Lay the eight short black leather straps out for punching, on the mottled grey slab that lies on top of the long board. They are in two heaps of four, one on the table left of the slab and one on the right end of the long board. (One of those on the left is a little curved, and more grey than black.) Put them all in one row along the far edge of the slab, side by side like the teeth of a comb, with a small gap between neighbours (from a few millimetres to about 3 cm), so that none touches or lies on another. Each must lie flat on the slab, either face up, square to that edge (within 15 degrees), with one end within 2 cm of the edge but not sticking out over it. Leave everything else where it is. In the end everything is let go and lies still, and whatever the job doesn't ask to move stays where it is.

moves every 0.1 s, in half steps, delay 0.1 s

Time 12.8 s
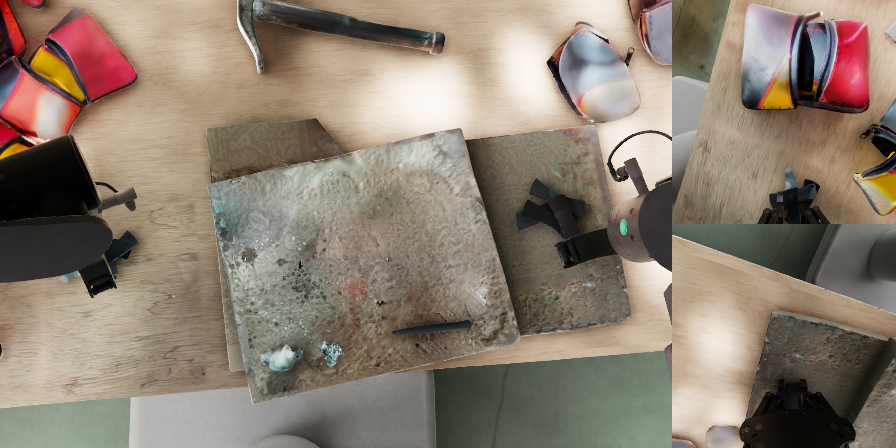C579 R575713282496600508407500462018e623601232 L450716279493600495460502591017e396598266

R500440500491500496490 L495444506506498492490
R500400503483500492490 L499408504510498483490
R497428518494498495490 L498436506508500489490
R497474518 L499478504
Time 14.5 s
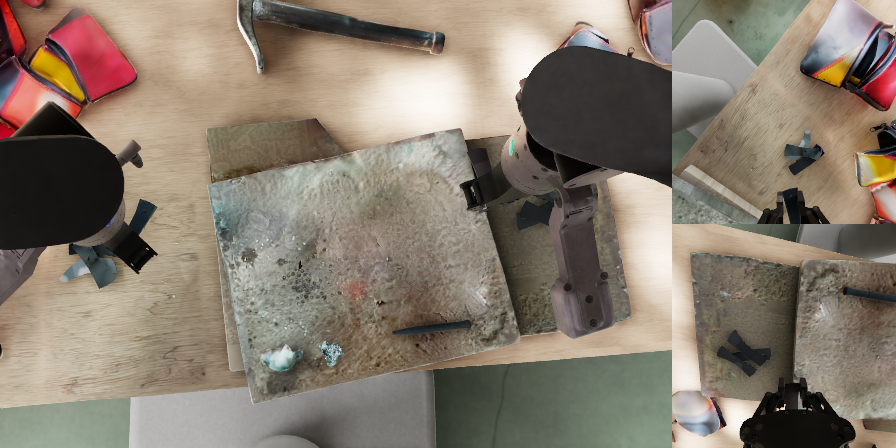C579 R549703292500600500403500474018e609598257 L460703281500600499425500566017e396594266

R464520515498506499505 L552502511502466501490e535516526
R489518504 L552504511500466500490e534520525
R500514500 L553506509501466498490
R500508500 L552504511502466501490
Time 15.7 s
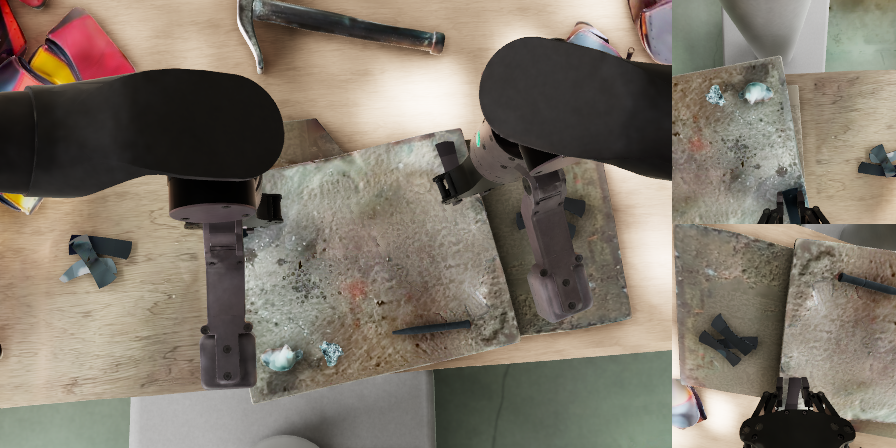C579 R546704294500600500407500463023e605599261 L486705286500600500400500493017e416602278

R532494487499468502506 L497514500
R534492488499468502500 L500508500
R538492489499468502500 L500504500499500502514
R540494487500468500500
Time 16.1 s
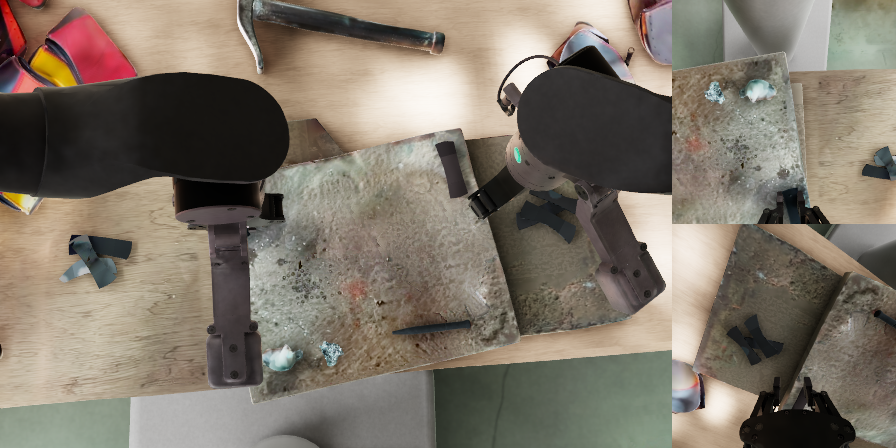C579 R553703292500600500419500441030e610599255 L487707287500600500400500492019e418602278

R539494484500470500500e520482473 L500492497e506480502
R536494485499468502500e515470476 L500482497500500500493e504472501
R537492490500468500500 L477482501501488498491
R536494489498468499500 L454488495500474500493
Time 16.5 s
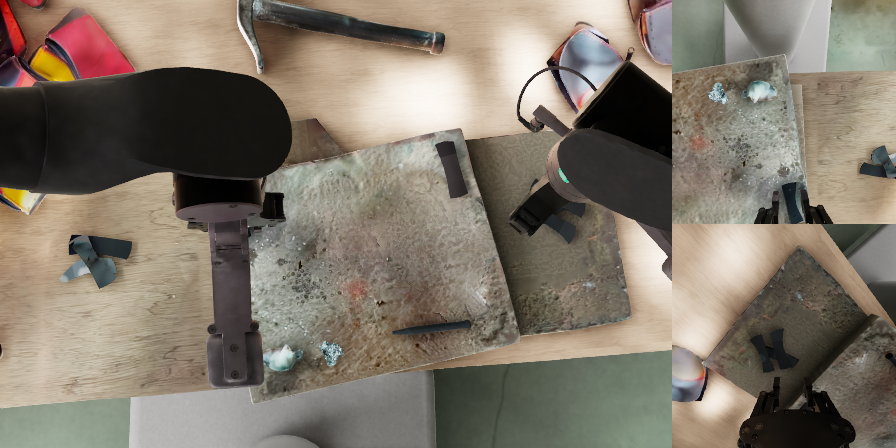C579 R561702290500600500437500423030e614596250 L486705286500600500400500490025e417599278

R527496490498470499500 L433494493499472502508
R521496495500474500500 L428494489499476502509
R514498498500480500500 L443496493500480500507
R507498498500492500500 L445498494500482500500
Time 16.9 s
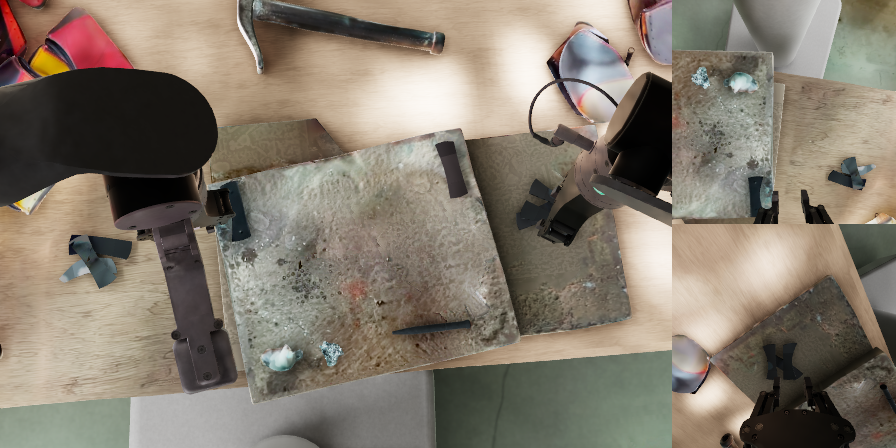C579 R566702288500600500454500411030e616592247 L474704285500600500404500473029e406597273

L434500491500480500500
L434500491500480500500
L440500493500480500500
Re506512492 L446502495500482500500
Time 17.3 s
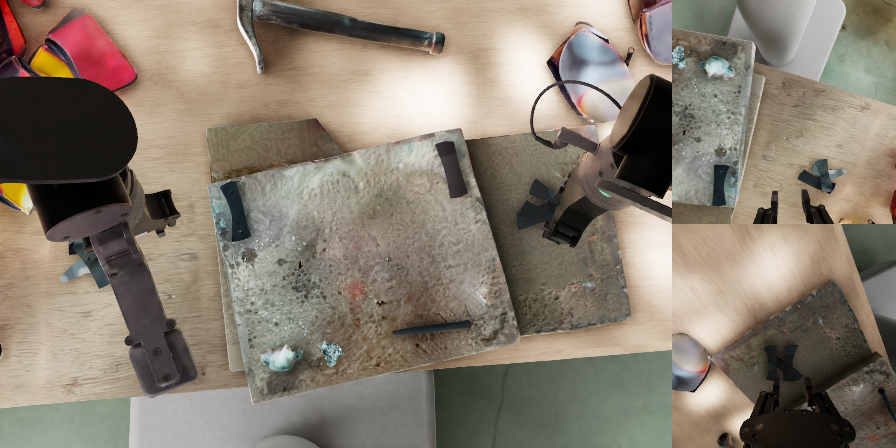C579 R567701288500600500456500410030e616592246 L462704283500600500409500460030e396596266

Re506514492 L455502494500484500500
L464502495500486500500
L480502497500492500500
L483502500500494500500
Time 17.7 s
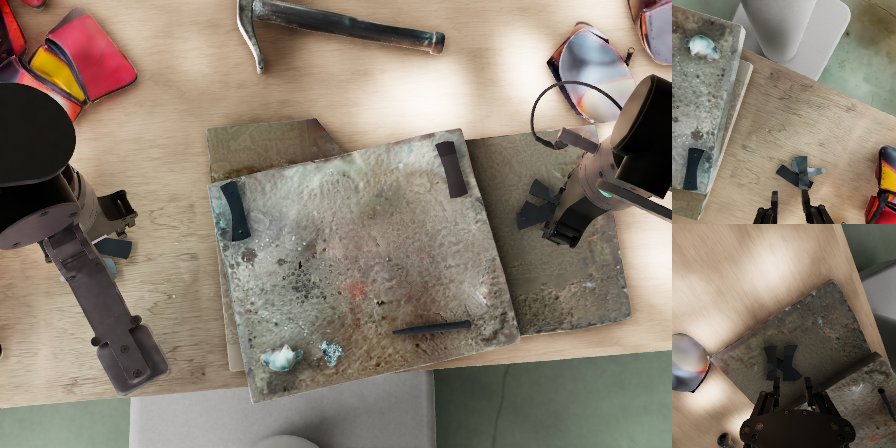C579 R567701288500600500456500410030e617593246 L453704282500600500413500450030e389596260

L481502499500492500500
L481502499500490503500
L484502498500492503500
L485502496500492500500e485514484
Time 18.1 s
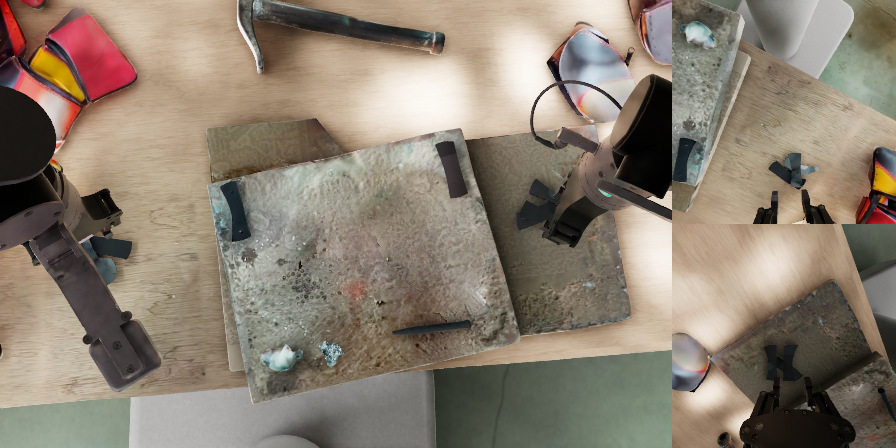C579 R566701288500600500456500410030e617593246 L450704282500600500416500445030e387596257

L485502496500492500500e483514480
L486504495498492499500
L491502496
L496500499
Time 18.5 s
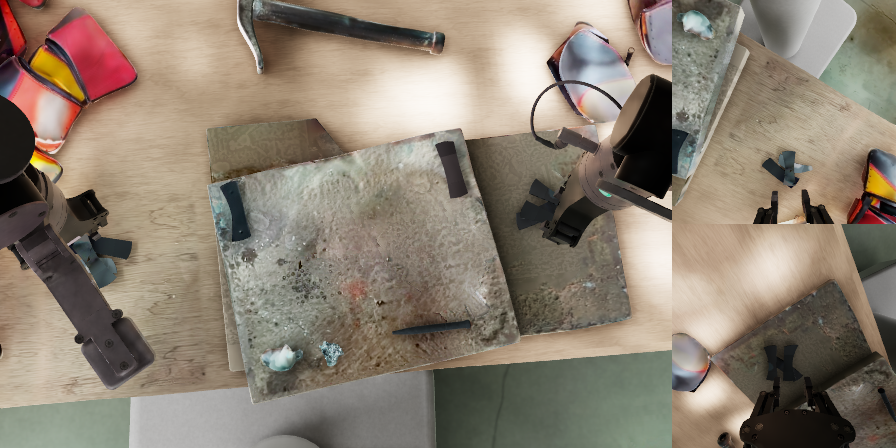C579 R567701288500600500456500410030e617593246 L447705282500600500419500441030e385598255

hold
hold
hold
R500500500500542500540 L501506498
R500500500500584500540 L502512497
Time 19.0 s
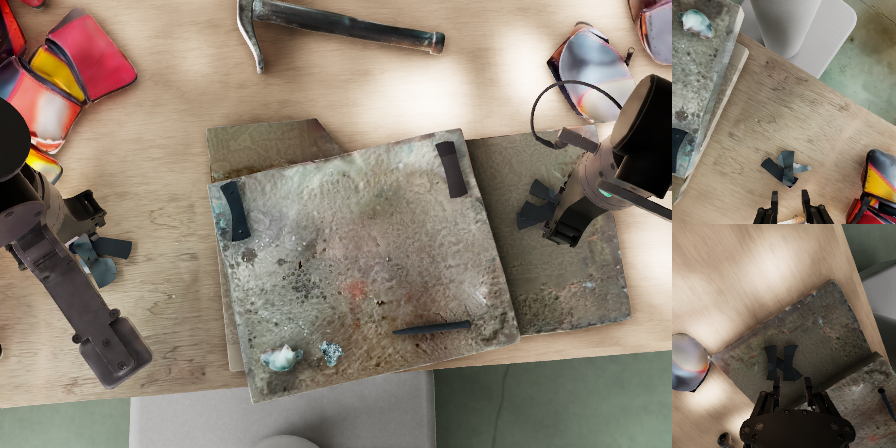C579 R566701288500600500446500416042e617595245 L447705282500600500419500441030e384598254

R504504498500600500528 L502516494
R507504498498612499510 L502518494
R511502496497628498500 L502518494
R518500493494640495500e502492494 L502516494499502502500
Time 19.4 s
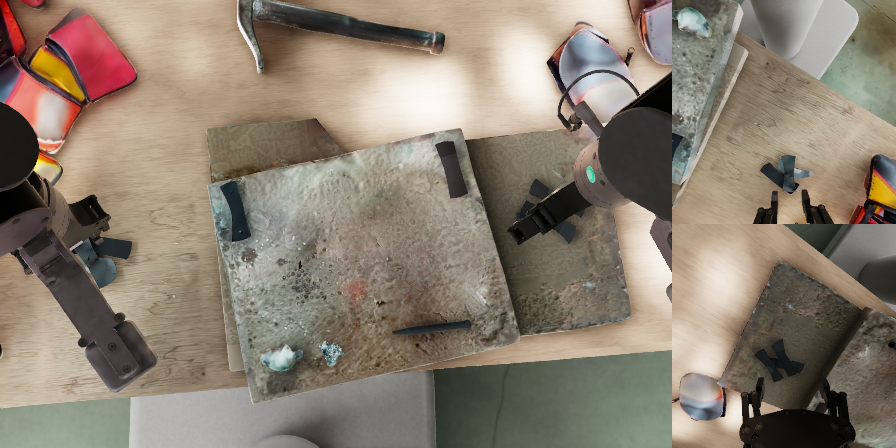C579 R564701290497600502415498447070e619599243 L448707281500600500419500441030e385599255

R529512494490618493500 L501516496
R534524501490588493500 L501516496e500516500
R524528515498546496500 L502516494500502500500e498518499
R517530518498536499500 L502516494
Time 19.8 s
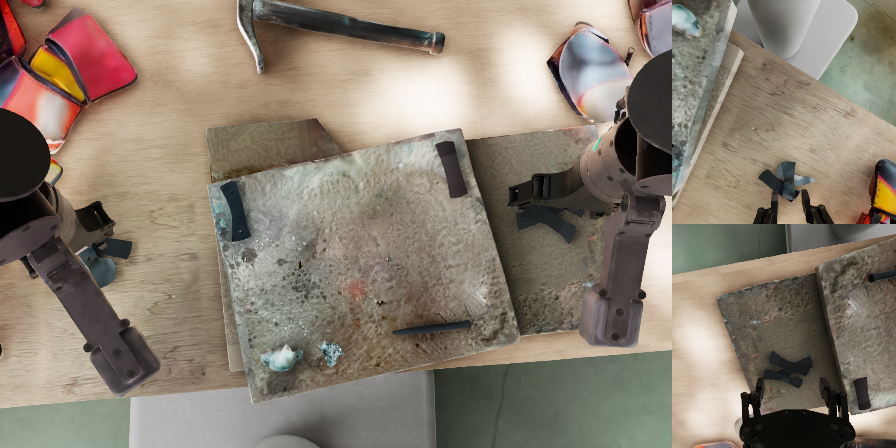C579 R568704291499600501401499512070e618599243 L448710280500600500419500442030e386601256

R515530516498536499500 L502516497
R516530519500536497500 L502516497500502500500
R509528512498520499500 L502518497
R503524502 L501522496
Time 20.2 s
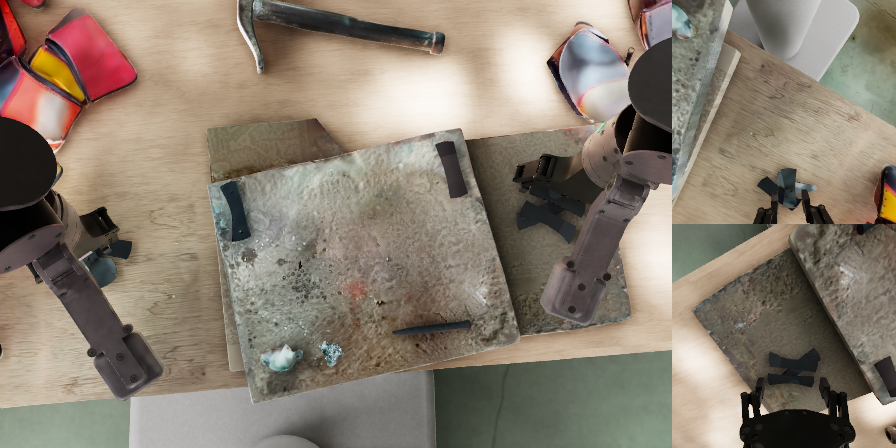C579 R571711295500600500407500537070e617601246 L448714280500600500418500442030e386603257

R500516500 L500518497
R501510498 L500512497
R502506501 L500508500
R500506500 L498506499
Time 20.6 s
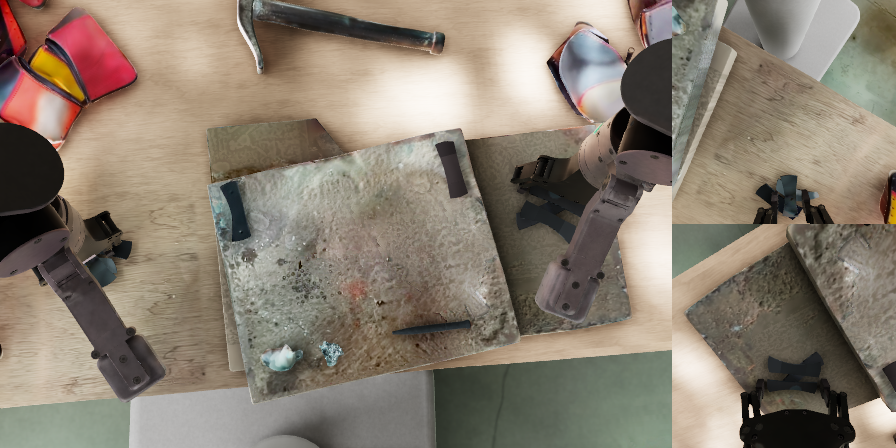C579 R570713294499600500407500537070e616602247 L448716279500600500418500442030e387605257

R502502501501500498483 L498506499500500500478e498510496
R502500501501500498482 L498508499500500500478
R501502498500500500486 L498506496499500502486
R502500497498502499493 L498502499499500502494
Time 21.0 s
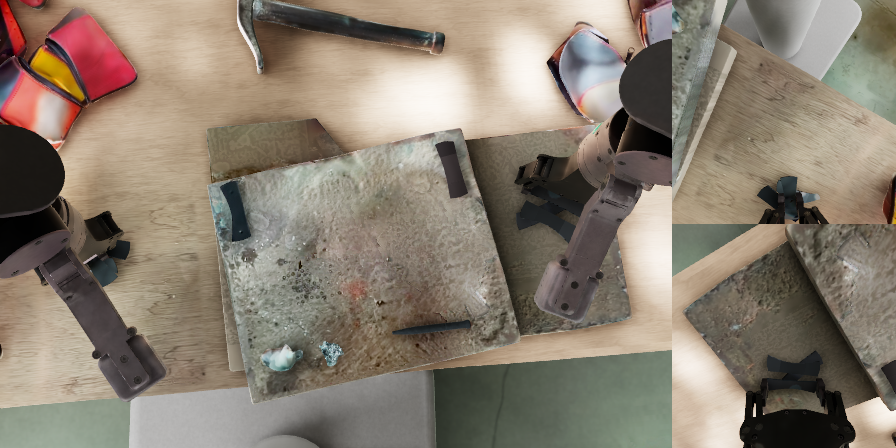C579 R570712295499600500407499537059e616602247 L449717280500600500418500443014e387606257

R504498498498502499494 L497502498499500502494
R503498500500500500494 L497502498500500500494
R502498501500500500504 L497502498
R500490500 L500494497
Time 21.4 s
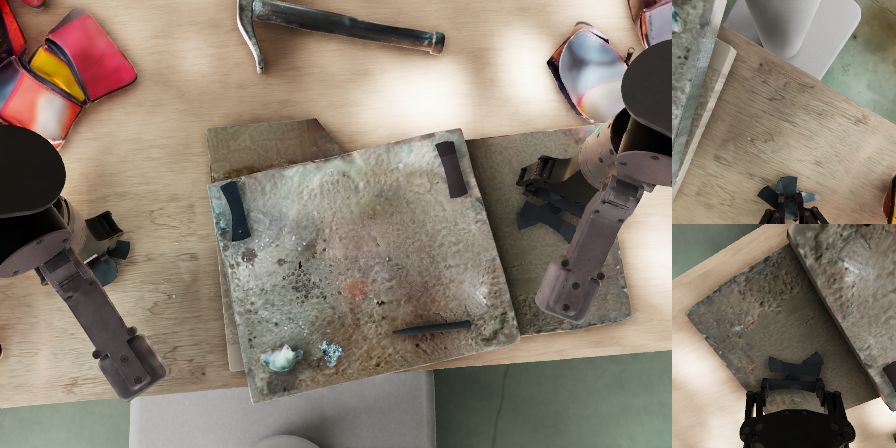C579 R571712294500600500407500537058e617602246 L449717280500600500418500443014e387605257

R500482500 L500484497
R502438501 L500440500
R500398503 L502402504
R498428509 L506430512
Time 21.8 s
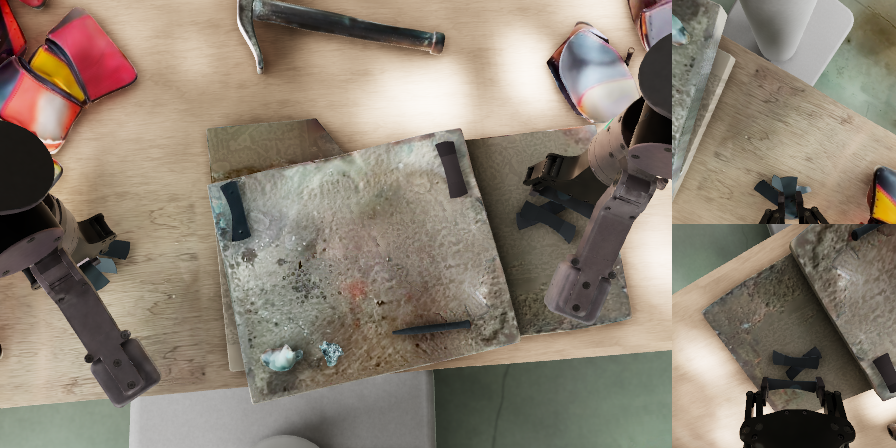C579 R571701293500600498407501537058e618600244 L448707278499600498418498442014e385603255

R498476509 L504474511
L503494502
L503496502
L503496502
L503496502
hold
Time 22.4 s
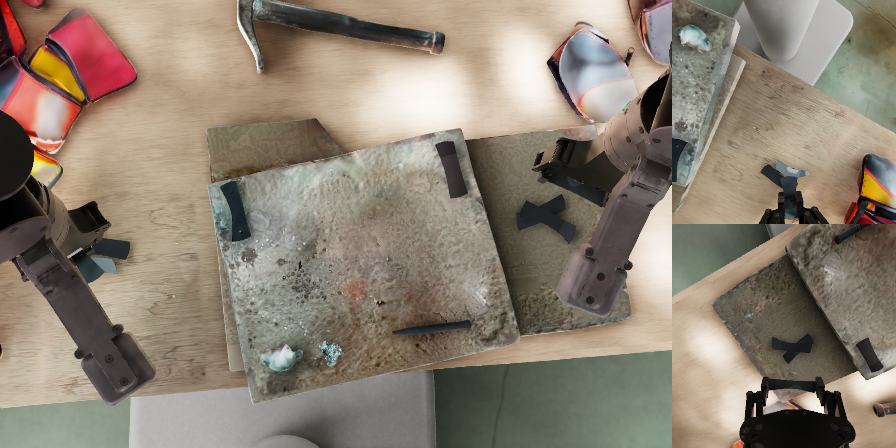C579 R570698295500600500407500537058e619598242 L448704279500600500418500443014e383600253

hold
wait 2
R500500500500510500500 L527498507500508500490
R500500500500518500500 L551496515500518500490
R500500500500518500500 L566498519500520500490
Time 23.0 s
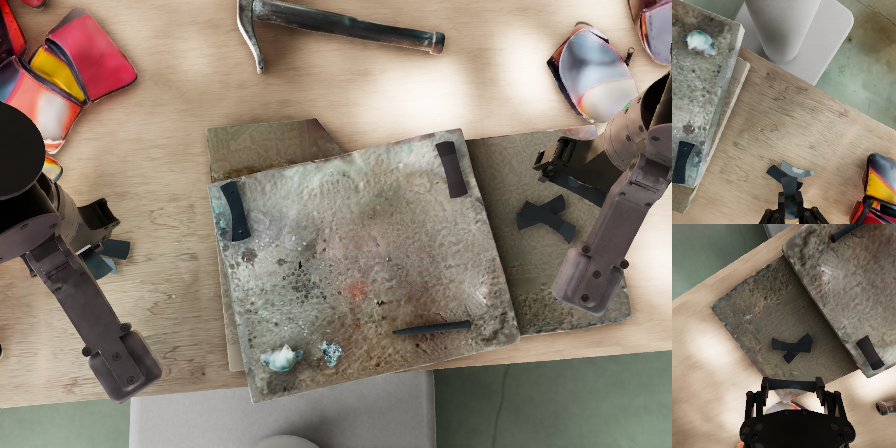C579 R571698295500600500410500543058e619598242 L453703281500600500415500448014e387600257

R500500500500516500500 L568500518500516500490
R500500500500514500500 L565502516500514500490
R501500498500514500500 L565504516499514502490e562496551
R501500498500514500500 L567504517499514502490e569494548
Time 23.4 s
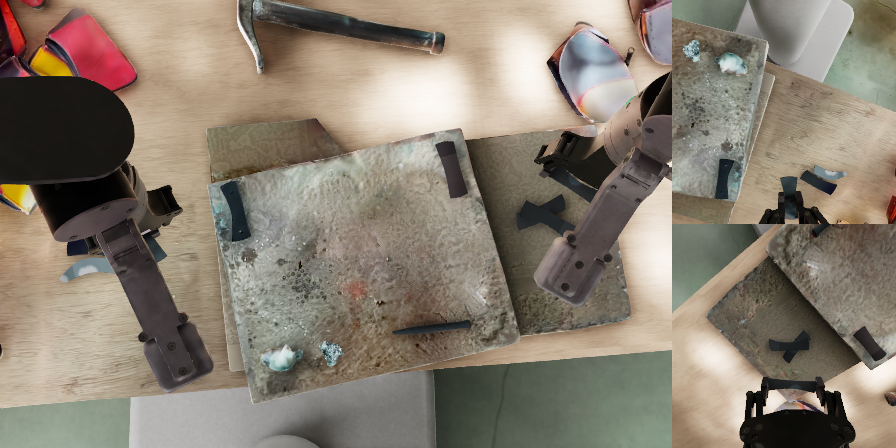C579 R571698295500600500415500552058e619598242 L465703284500600500410500456014e396601266

R498500499500514500500 L569504524502514501490
R498500499500510500500e498488503 L544504515503508500490
R498502499500510500500e498486503 L544506511500510500490
R500498503503514500500 L558508516500514500490
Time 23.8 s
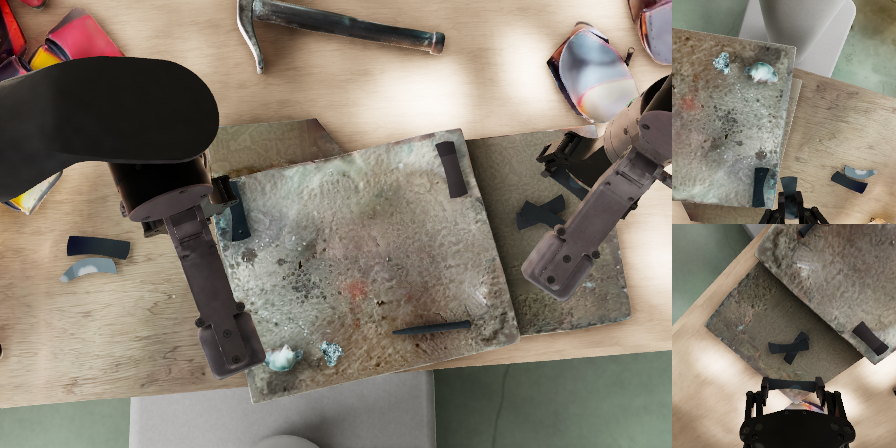C579 R571698294500600499420501561058e619597242 L478703288500600500407500464014e410600275

R499498502502514501500 L567508517500514500490e569498528
R498500499500516500500 L564510515500516500490e568496526
R499500502500520500500 L560512520502520501490
R498500499500522500500 L534516511500512500505
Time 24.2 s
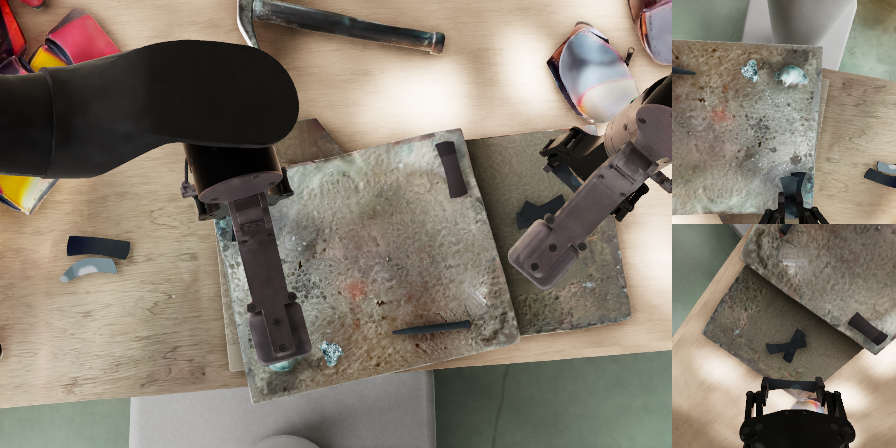C579 R571698294500600500428500569058e619597242 L490705291500600500403500474014e420601279

R500500500500522500500 L510520503
R478502503500520500500 L500516500
R458502506502522501500 L498510499e512492504
R437504508502520501500 L500506500500500500514e512488504
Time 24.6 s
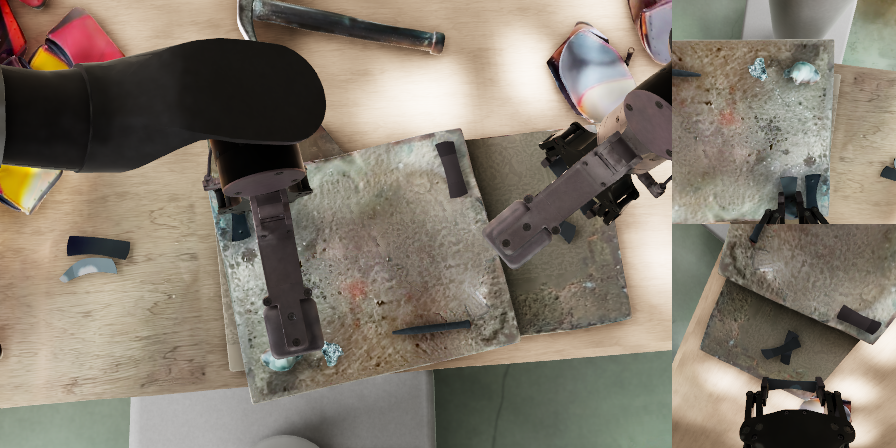C579 R568698295500600500440500580058e618597244 L493707291500600500403500477014e424602280

R428508509500518500500e466494557 L498502503
R446506505500510500500e471492543
R453508510501510498500 L500494500500500500493
R440512510502516501500 L500486500500500500491
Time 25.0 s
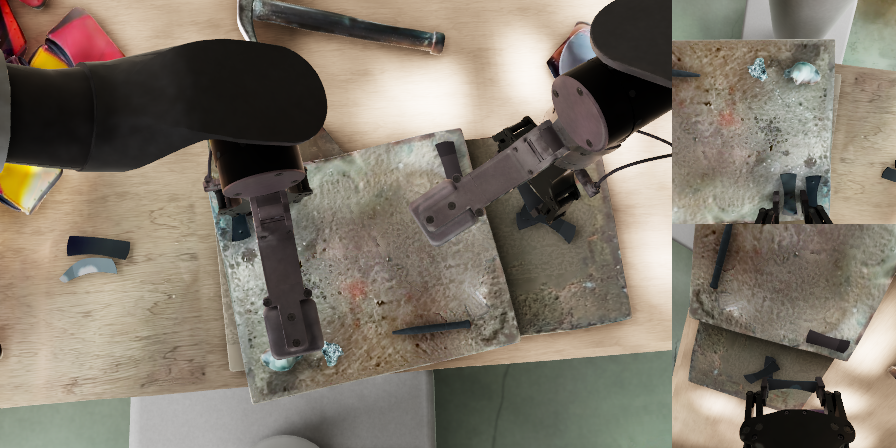C579 R556699296500600500451500587058e612597253 L493707292500600500403500477025e425600280

R441512509502510501500 L500486500502500501494
R442514507500512500500 L477488498502506501500
R434518511500518500500 L456490492500512500500
R447514508500512500500 L460496497500508500500
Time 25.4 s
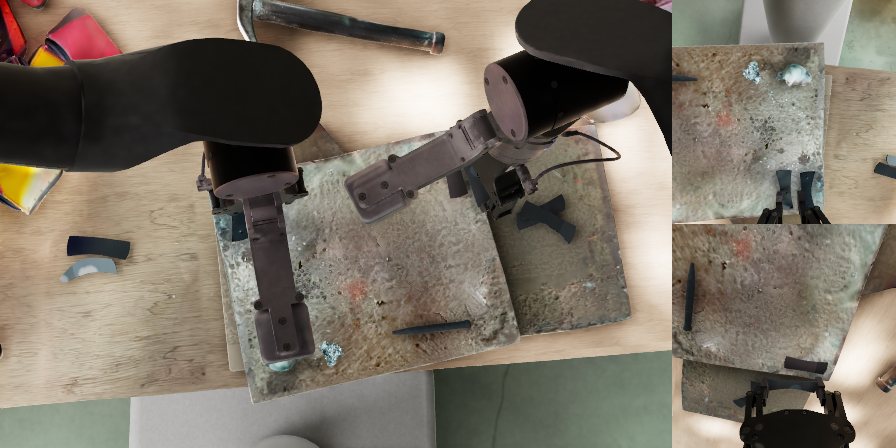C579 R543702298501600500463500593058e605600262 L489705291500600500402500482019e421598279

R459512505500510500500 L452498494499508502540
R462514507502516501500 L437496491500512500540e454476481
R465514507502514501500 L436496492500510500540
R482512501 L436498492499510502523
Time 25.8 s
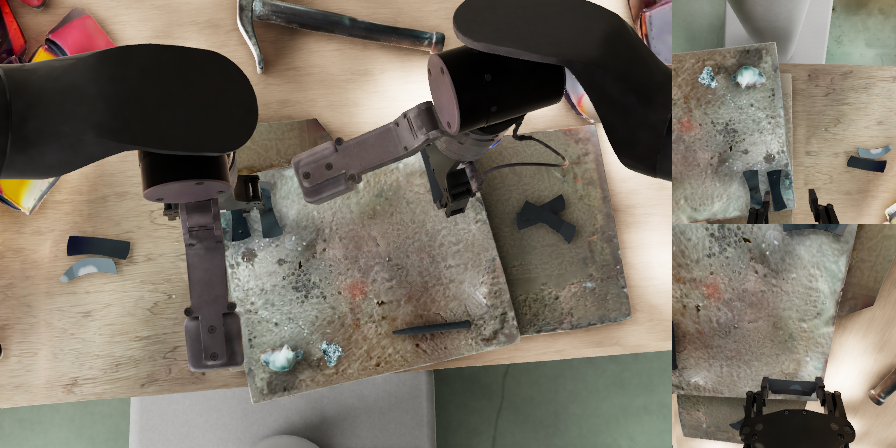C579 R535705299501600500472500596058e599604266 L478704289500600500401500489060e413594276

R494512501 L430500490500510500511
R499514502 L428500489500508500500
R499510502 L430502488500510500500
R499506502 L428504489500512500500e433514456
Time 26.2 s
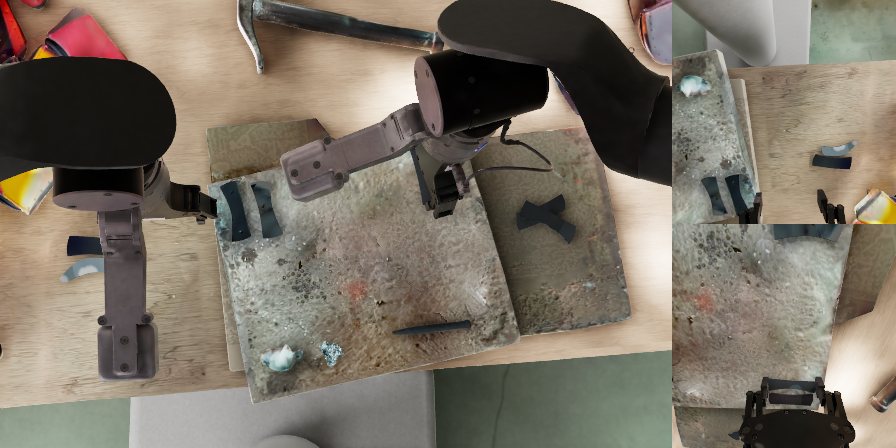C579 R534707299500600500472500596058e598605267 L466704288500600500400500496070e403592271

L438504489499508502500e438522456
R499502502500500500514 L446508485498508499500
L445508487498514499500
R500492500 L462506491497508500500
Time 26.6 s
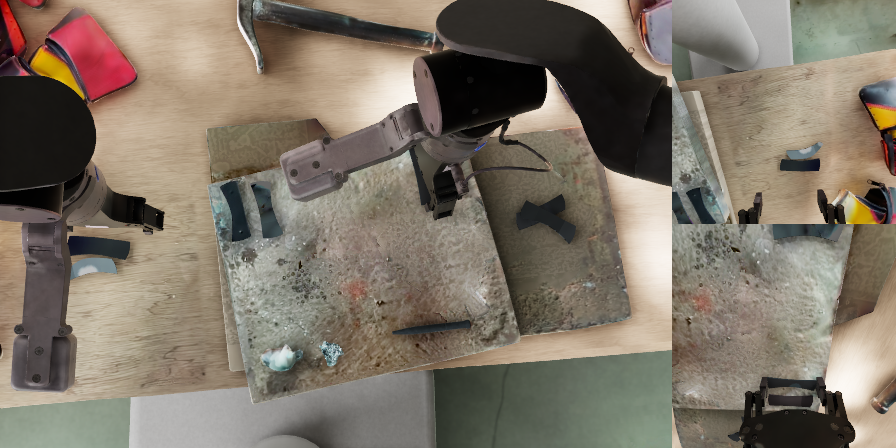C579 R534707299500600500472500596068e598605267 L452705285500600500400500507070e392594262

R500482500500498500494 L488502499e482520484
R519480494500514500493 Le487524488
R536484489502530501495
R552488484502536501466
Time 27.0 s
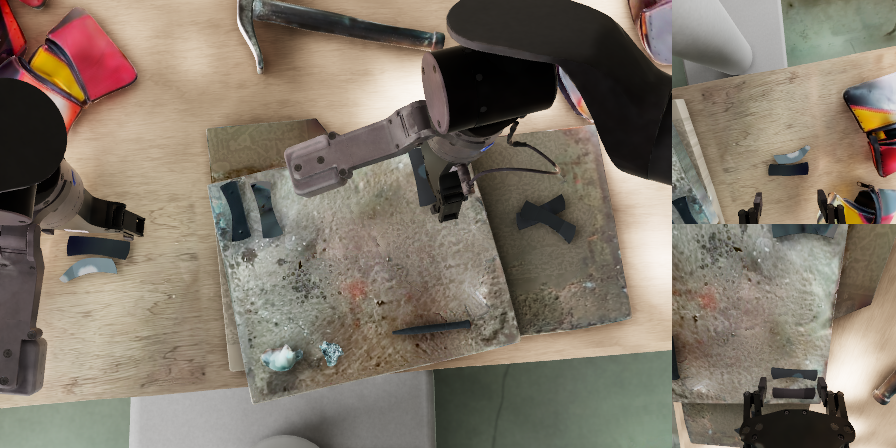C579 R538704298500600501482499598063e602605264 L451705285500600499400500507070e389596260

R562488476499536502467
R568490476500534500478
R568492476500532500494
R546494482499522502500 Le493512492
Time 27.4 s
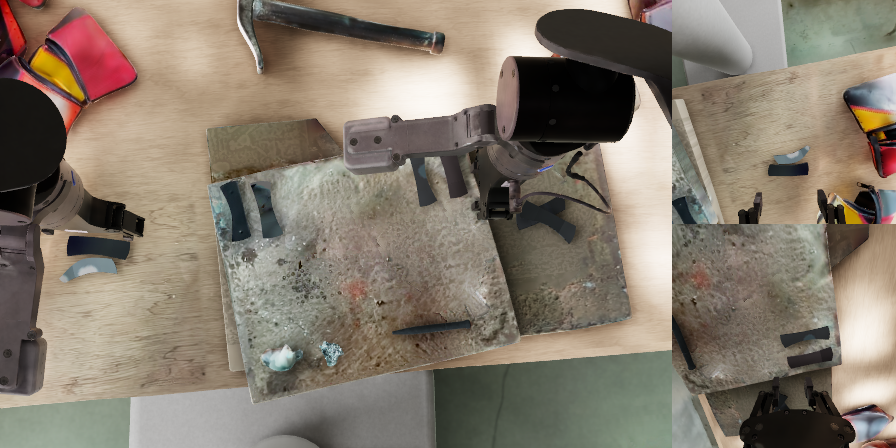C579 R549702294500600500504500600031e610605255 L450705285500600499400500507070e389596259

R549496484500522500500 Le493512492
R556496482500528500500
R548498483500524500500
R541498485500520500500
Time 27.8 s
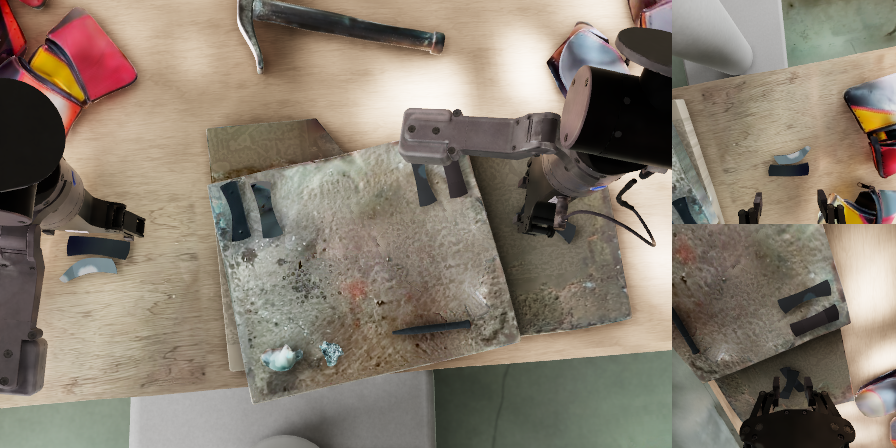C579 R560701291500600500521500598031e617605245 L450705285500600499400500507070e388598259

R536498485500520500500
R534500488500518500500
R527500490500514500500
R518498496500508500500
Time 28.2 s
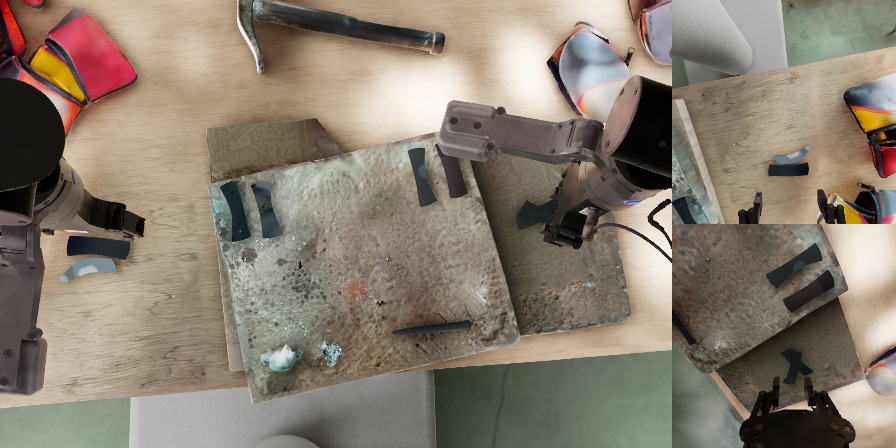C579 R567701288500600500534500594031e620605239 L450705285500600499400500507070e388598259

R514500495500510500500
R514500495500512500500
R515500494500512500500
R515500494500512500500
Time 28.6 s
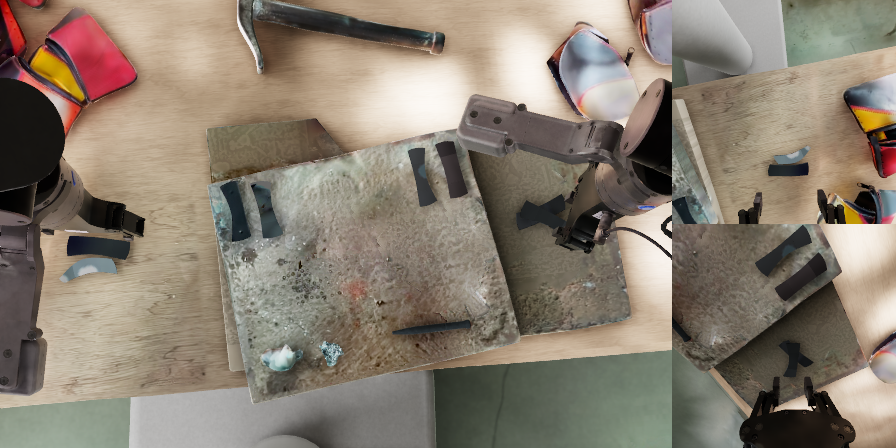C579 R570701287500600500541500591031e622605235 L450705285500600499400500507070e388598259

R515502494500512500500
R514502495500510500500e503490492
R511500496500508500500e502488497
R508496503
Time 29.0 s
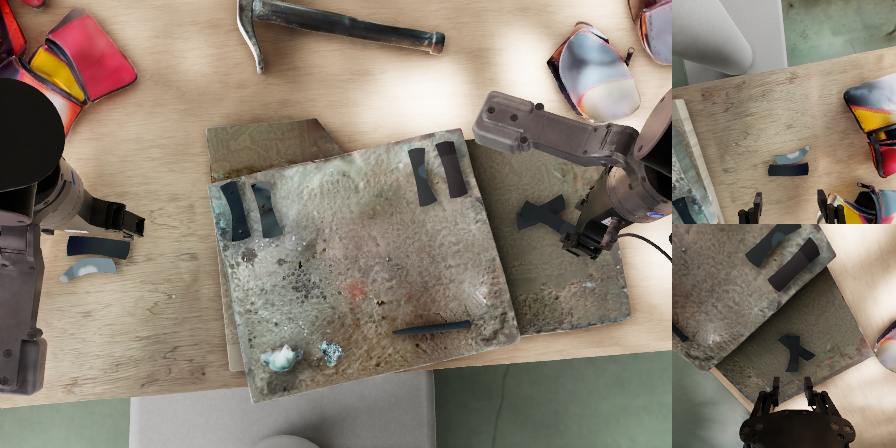C579 R572702285500600500547501588031e622604234 L450705285500600499400500507070e388598259

R503498502
hold
hold
R503526500502498501500 L497528490502502501500
R504552498504494505500 L497556480502506501500
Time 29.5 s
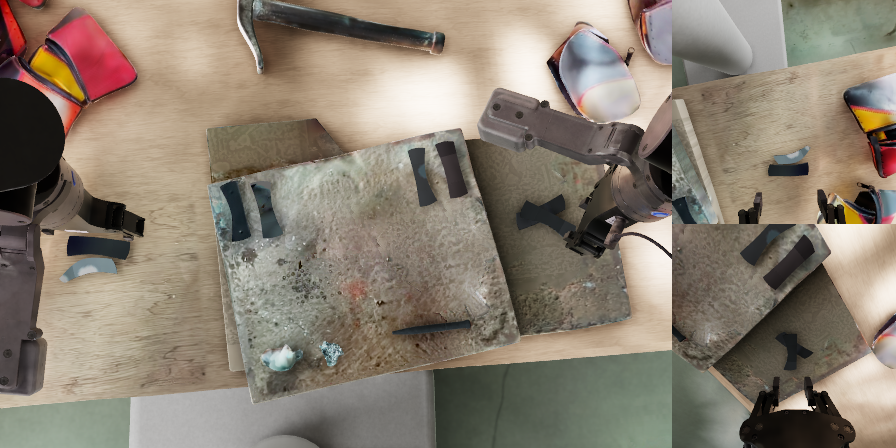C579 R573702286499600501548499588031e622604233 L450706286500600500400500508070e388598259

R504554491501494506500 L499560472498506499500
R506538492 L500540483
R504526498 L500528493
R500518500 L502518497e500520500
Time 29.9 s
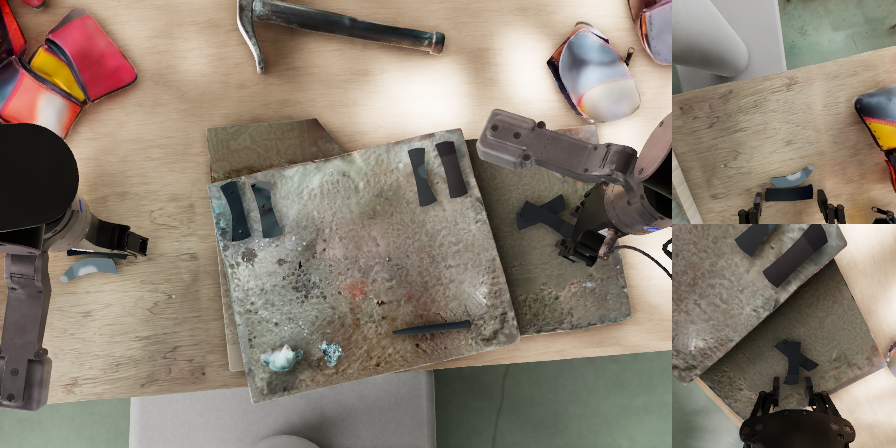C579 R573711286497600502545500589031e622606233 L450715283500600501401500510070e389603260

R498510499 L501510496e498516496
R498506499 L501506498
R500504500
R500506500500500500478 L500502500500500500488
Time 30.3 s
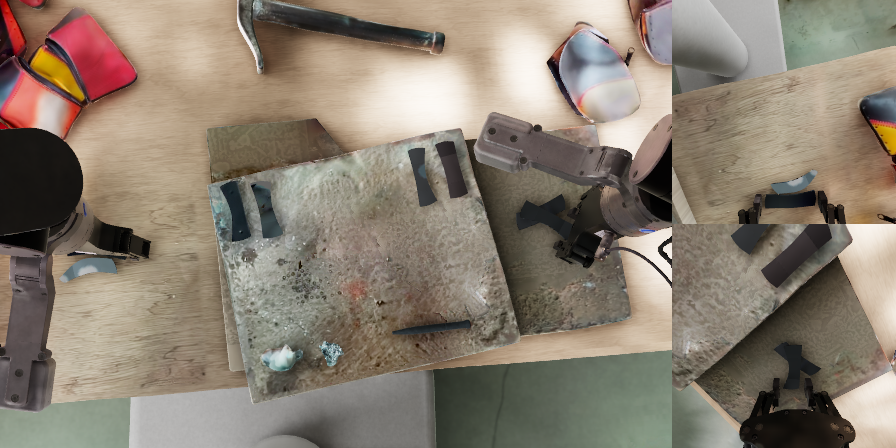C579 R573712285497600502545500589031e622606234 L450717282500600501401500511070e389605260

R500506500500500500478 L500500497500500500487
R501506498500500500486 L498502499499500502490
R500504500500500500490 L497502498499500502495
R502504501500500500490 L497502498499500502495
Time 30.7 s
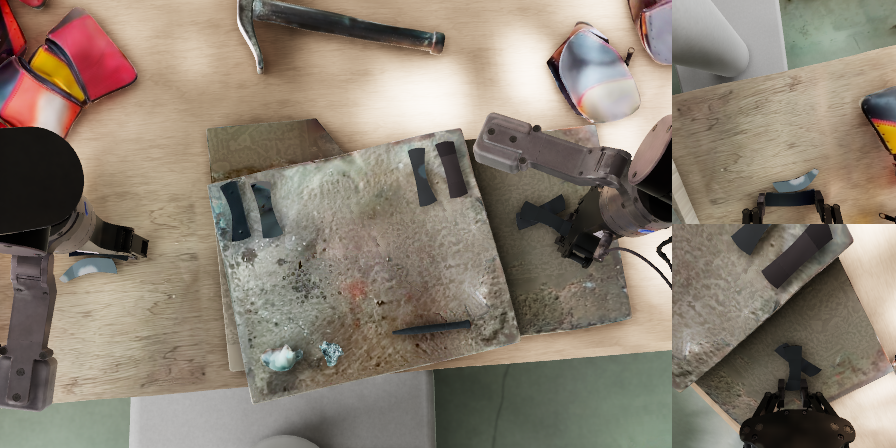C579 R573713285496600502545500589019e622607234 L450717283500600500401500511062e389605260

R503504500500500500490 L497502498499500502495
R501504498 L497502498499500502505
R501494498 L497494498
R501486498 L497484498
R502440501498500493490 L498440499
